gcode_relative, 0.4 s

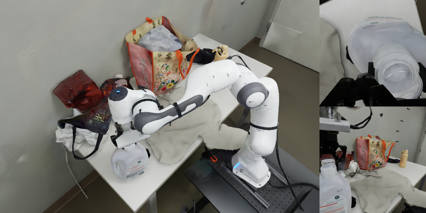R 366 530 291, -1 0 -100, 27 96 0, 58. Camera -152 770 1218, 50 -41 -76, -64 -77 0

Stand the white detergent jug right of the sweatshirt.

G91 G1 X6.3 Y-59.7 Z8.2 A0.2 B-0.1 C-0.1 S18.4
